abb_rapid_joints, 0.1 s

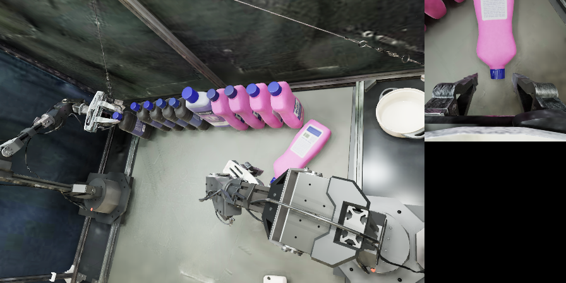R joints -10 1 35 -20 63 -51, 113 -207 73, 25 -16 -95, -60 -80 -2, 54. L joints 101 -1 36 -62 91 -49, 278 327 199, -9 -93 -37, -100 9 1, 25. Camera 0 -500 823, 24 54 -81, 16 -84 -51
T_ROB_R: MoveAbsJ [-10.3,1.2,34.7,-20.2,63.0,-50.9], vmax, fine, tool0;
T_ROB_R: g_MoveTo 54.1;
T_ROB_L: MoveAbsJ [101.5,-0.7,35.9,-61.8,91.4,-48.6], vmax, fine, tool0;
T_ROB_L: g_MoveTo 25.2;

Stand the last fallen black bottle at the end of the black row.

T_ROB_R: MoveAbsJ [-8.8,2.0,35.2,-21.2,62.7,-50.8], vmax, fine, tool0;
T_ROB_R: g_MoveTo 54.2;
T_ROB_L: MoveAbsJ [102.0,0.6,34.5,-64.3,90.8,-49.0], vmax, fine, tool0;
T_ROB_L: g_MoveTo 0.0;
